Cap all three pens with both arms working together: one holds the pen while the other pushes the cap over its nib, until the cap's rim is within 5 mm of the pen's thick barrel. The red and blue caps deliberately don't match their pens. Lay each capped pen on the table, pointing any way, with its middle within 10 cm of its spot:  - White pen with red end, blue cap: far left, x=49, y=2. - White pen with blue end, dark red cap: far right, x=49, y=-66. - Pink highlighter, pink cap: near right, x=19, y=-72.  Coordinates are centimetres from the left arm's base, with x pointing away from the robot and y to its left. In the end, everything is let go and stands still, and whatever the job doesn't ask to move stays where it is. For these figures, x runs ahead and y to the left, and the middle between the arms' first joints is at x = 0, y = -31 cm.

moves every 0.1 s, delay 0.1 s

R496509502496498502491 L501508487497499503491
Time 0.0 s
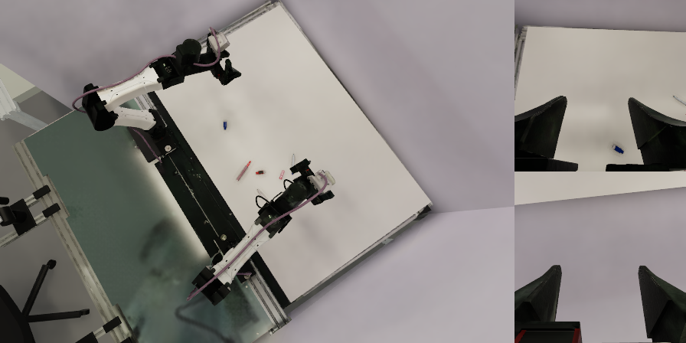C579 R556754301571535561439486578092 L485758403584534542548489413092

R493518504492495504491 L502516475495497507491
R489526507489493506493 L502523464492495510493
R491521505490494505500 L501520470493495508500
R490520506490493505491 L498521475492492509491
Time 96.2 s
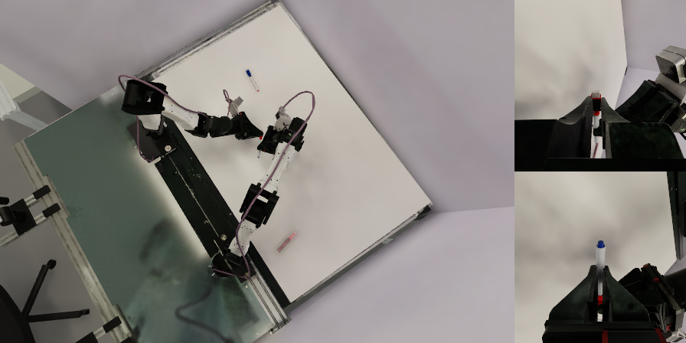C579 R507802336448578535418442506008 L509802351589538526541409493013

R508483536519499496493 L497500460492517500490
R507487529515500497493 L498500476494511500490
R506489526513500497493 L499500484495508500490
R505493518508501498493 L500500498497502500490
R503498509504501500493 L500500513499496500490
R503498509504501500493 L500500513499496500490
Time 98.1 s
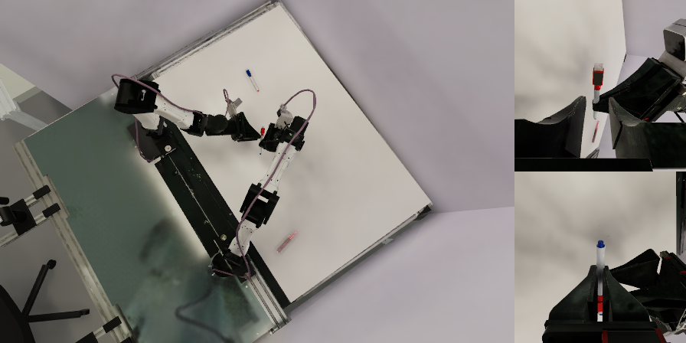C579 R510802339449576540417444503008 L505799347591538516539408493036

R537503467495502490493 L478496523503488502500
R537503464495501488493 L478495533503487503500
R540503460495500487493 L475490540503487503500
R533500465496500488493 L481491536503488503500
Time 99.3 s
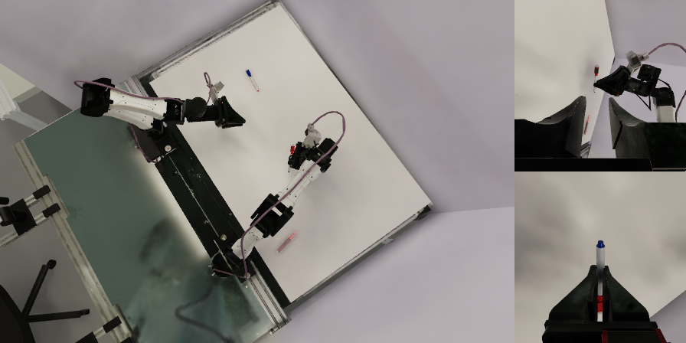C579 R539806321468586540409460512008 L491784357592534519536407495036

R536500465495501487493 L495516518504491505500
R536501465495500486493 L496513517503491504500
R540502463495500485493 L497509516503492503500
R534501467496500487493 L499503513502493501500
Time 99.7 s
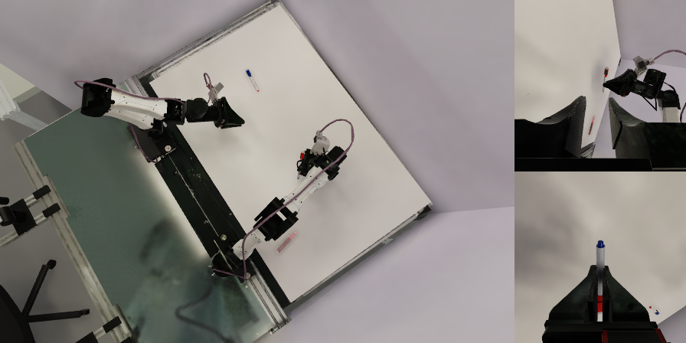C579 R549808315475588540407467514008 L490788358590538520540409495036

R537501467496500486493 L500499509502495500500
R538502466495500486493 L500498506501496499500
R542503464495500485493 L500498503
R535502468495500487493
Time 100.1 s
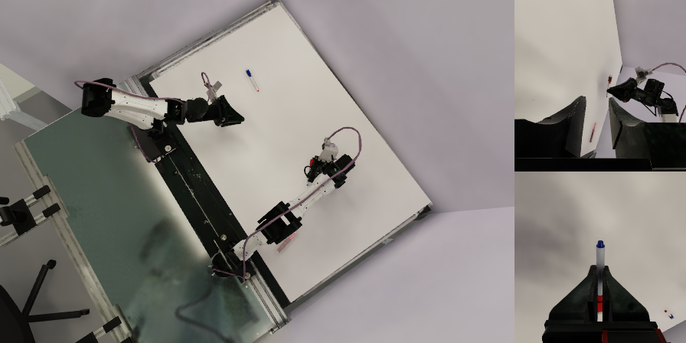C579 R558809308482590539405474516008 L490788361588539526541409495036

R537505467495501487493 L501498499
R537508467494501487493 L501498498
R541511464494501486493 L501498497
R533510468494501488493 L501498497
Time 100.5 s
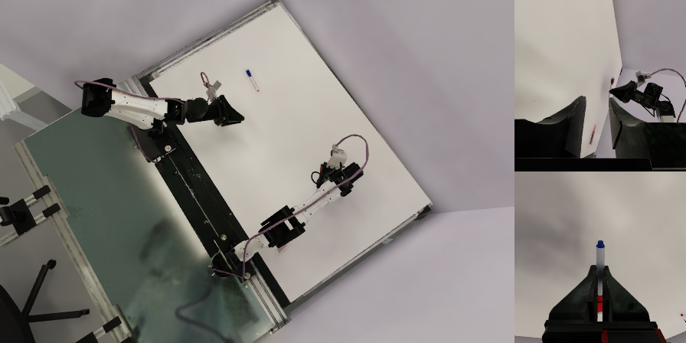C579 R568810302492591540403483518008 L490788361588539527541409495036

R531516468493501489493 L501498498
R527520471493500490493 L501498498
R526522473493500491493 L501499498
R525523473493501491493 L501498498
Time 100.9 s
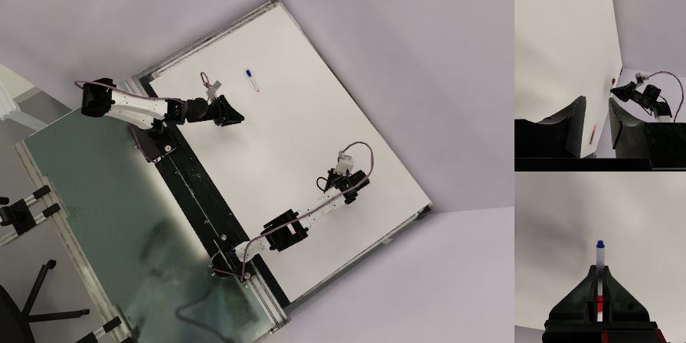C579 R577812297500592540402491520008 L490788361588539527541409495036

R522523474493501493493 L501498499
R516522476492501494493
R511521480493500496493
R507522482493500497493
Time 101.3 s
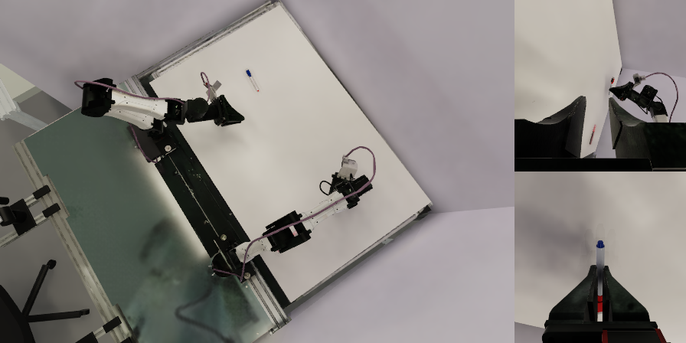C579 R582815294505592539402497521008 L490788361588538527541409495036

R504522483493500498493
R504522483493500498493
R503522483493501498493
R503522483493501498493
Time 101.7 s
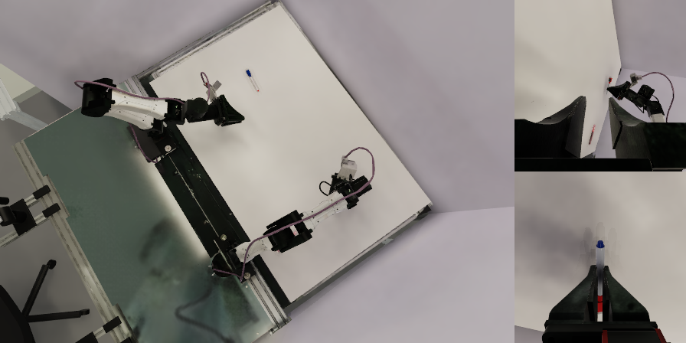C579 R583818294506592539402497521008 L490788361588538527541409496036

R503519483493501498493
R503516483493501499493
R503513484493501499493
R503512483493501499493
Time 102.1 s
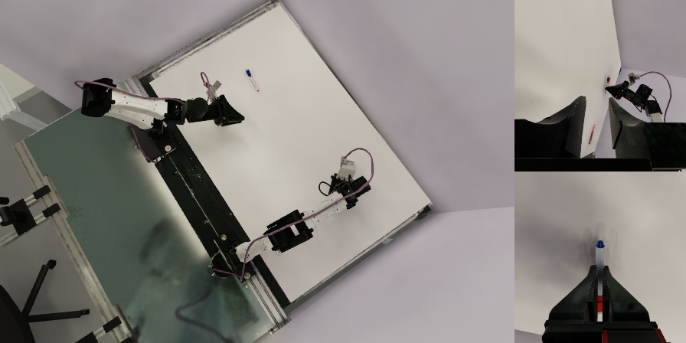C579 R583820294506592539402498521008 L490788361588538527541409496036

R503511484494501499493
R503510484494501498493
R502510485494501499493
R501508488495500499493
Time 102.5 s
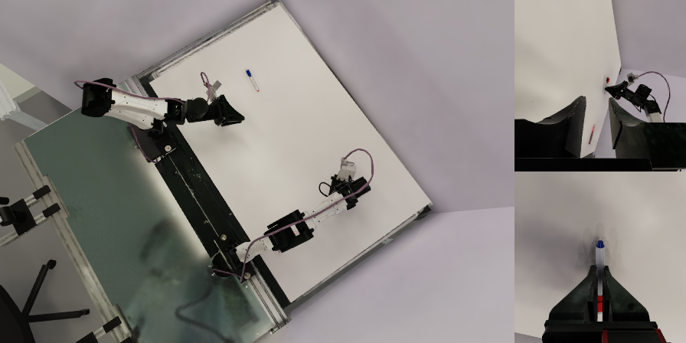C579 R583822292507593537402499521008 L490788361588538527541409496036

R501504494
R500501498
hold
hold
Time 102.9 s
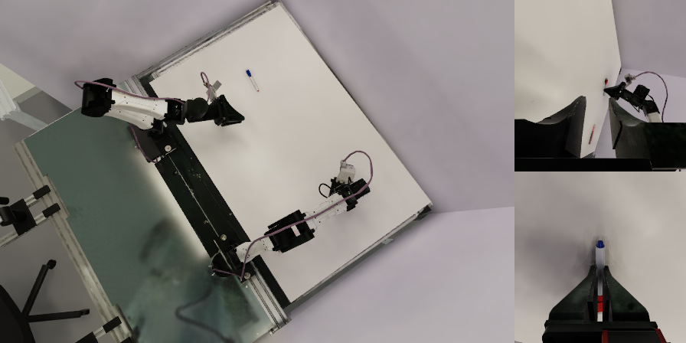C579 R584823290508594533402501521008 L490788361588538527541409496036

R499499502
R499499502
R499499502
R499499502
R499499502
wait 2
R499499501501500500529
R499499501501500500529
R499499501501500500526
R500498502
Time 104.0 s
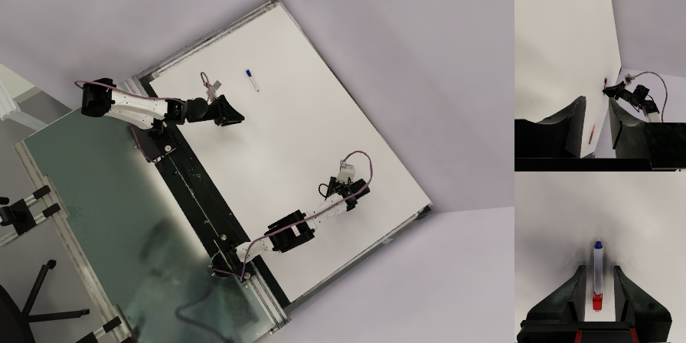C579 R583824289508594533402501521035 L490788361588538527541409496036

R500498502
R500498502
R500498502
R499488501
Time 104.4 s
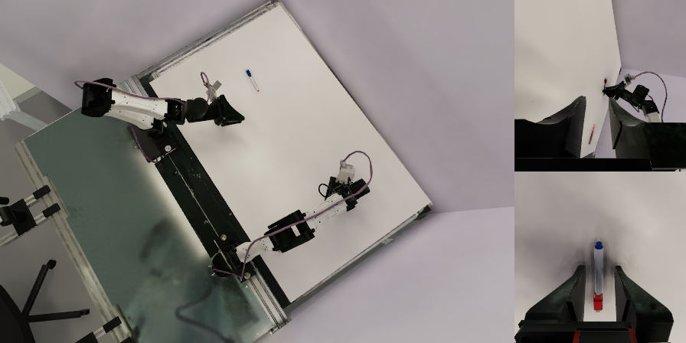C579 R583824289508594533402501521036 L490788361588538527541409496036

R499478501
R500462501
R500446501
R493442512501497499500
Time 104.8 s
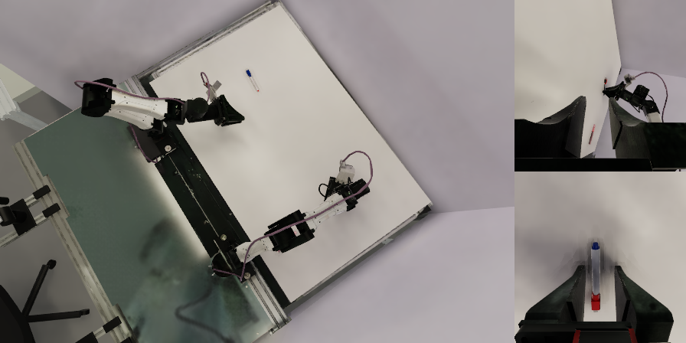C579 R583822289506594532402499521036 L490788361588538527541409496036

R480446519501493499500
R469456523501491500500
R462465528500488501500
R462469530500488500500
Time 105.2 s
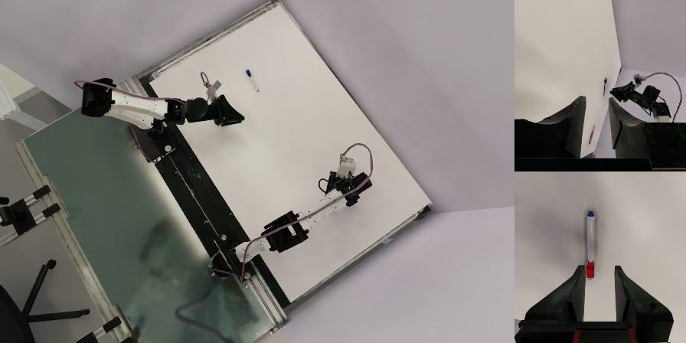C579 R580810294506594533401500516036 L490788361588538527541409496036

R464472528500489500500
R465472528501489499500
R466471527501489499500
R468471525501490498500
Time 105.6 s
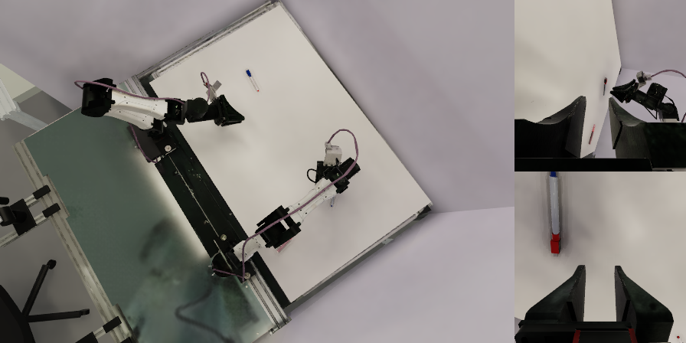C579 R569807304500594533400499504036 L490788361588538527541409496036

R477475518501493499500
R481476515502494498500
R485476513502495498500
R486476513502495498500
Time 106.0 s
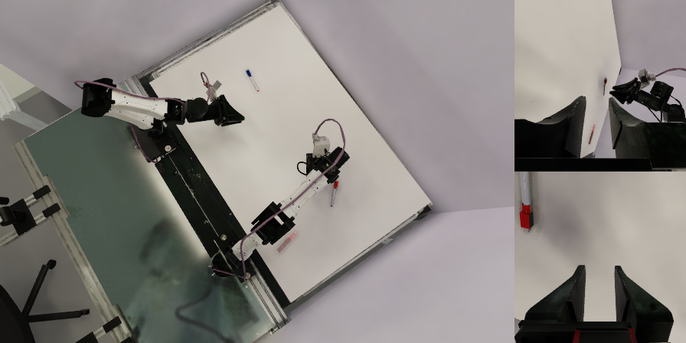C579 R561805310497594533400499495036 L490788361588538527541409496036

R487476512502496498500
R488476512502496498500
R489478510502496498500
R491478508502497498500
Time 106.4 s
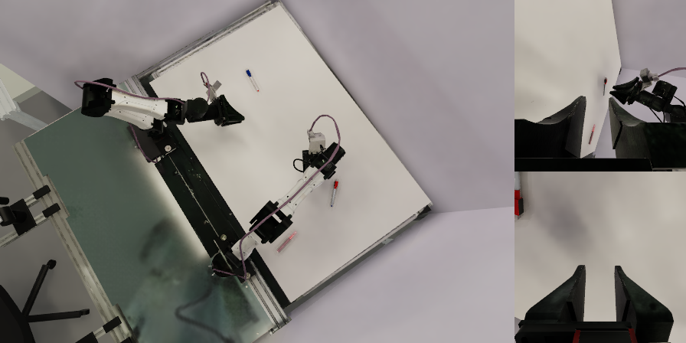C579 R557803313496594533400499491036 L490788361588538527541409496036

R492479507502498498500
R492478508502497498500
R493478508502498498500
R495479506502498498500
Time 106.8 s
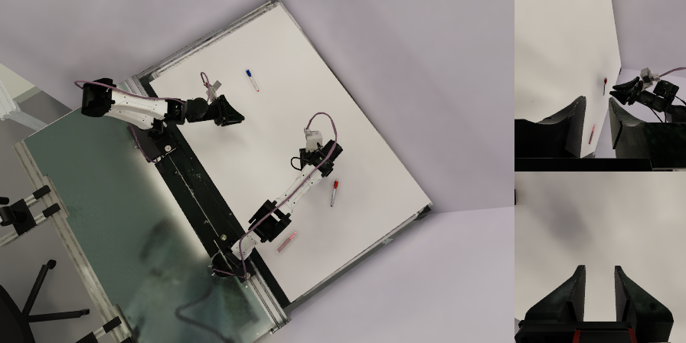C579 R555802315495594532401498488036 L490788361588538527541409496036

R497481504
R498483502
R498483502
R499484502
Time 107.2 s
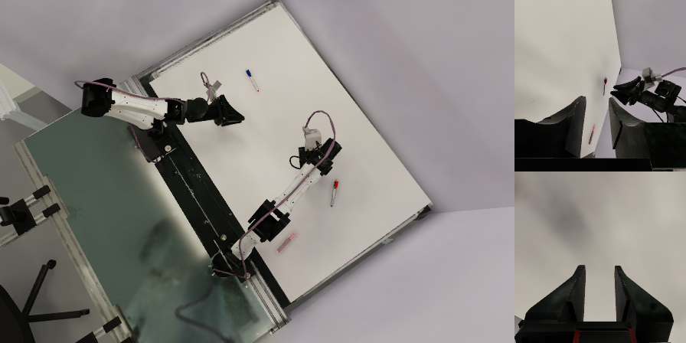C579 R554801316495594533401499487036 L490788361588538527541409496036

R499484502
R499485502
R498489501
R498493500
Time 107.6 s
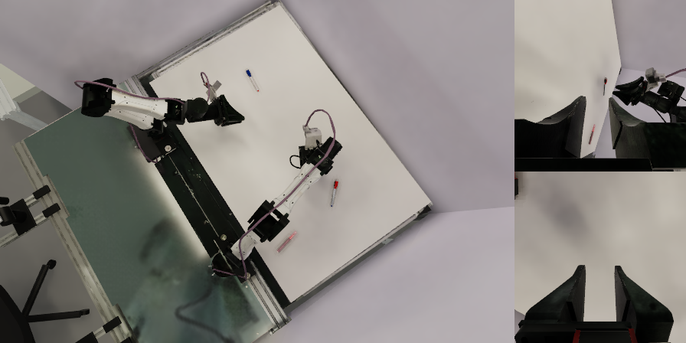C579 R554799316495594533401500487036 L490788361588538527541409496036

R499497499
hold
R501502500
R501502500
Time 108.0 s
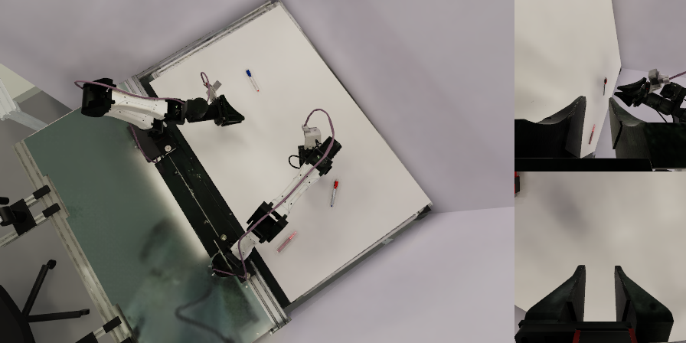C579 R554797316496594534401500487036 L490788361588538527541409496036

R501502500
R501502500
R501502500
hold
